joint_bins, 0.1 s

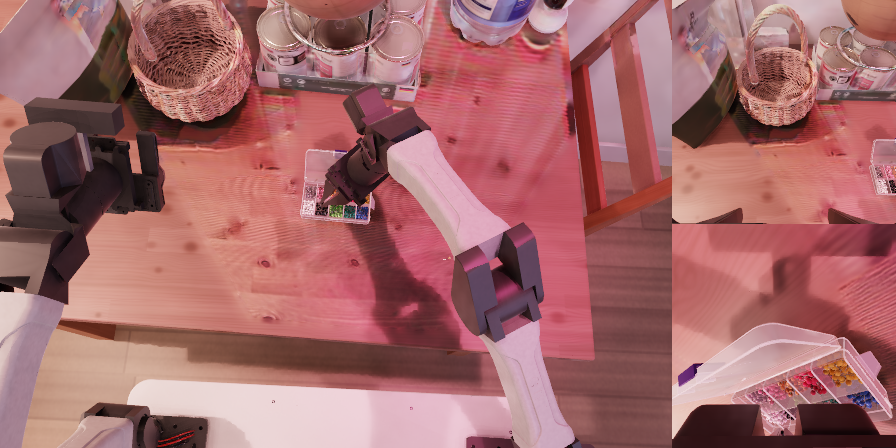R joints 30 146 129 -62 -20 73, 402 45 44, -1 38 -92, -66 -70 -28, 2. L joints -1 71 72 -39 0 0, 343 296 257, 78 -2 -62, -2 -100 0, 74. Camera 72 13 933, 31 1 -95, 6 -100 1

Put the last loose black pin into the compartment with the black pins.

128 128 127 129 128 128 0 128 128 128 128 128 128 255
